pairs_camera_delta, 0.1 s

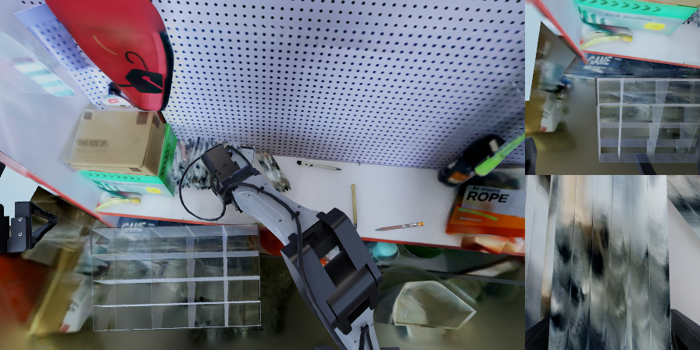R -62 21 751, -1 -5 100, 100 10 1, 69. L -396 77 424, -1 4 100, 100 -5 1, 98. Camera 706, 0 -48 -88

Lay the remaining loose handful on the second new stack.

R: position x=+0 y=+0 z=-23 rotation rx=+0.2 ry=-0.1 rz=+0.2 grip=+1 | L: position x=+0 y=+0 z=+0 rotation rx=+0.1 ry=+0.0 rz=+0.1
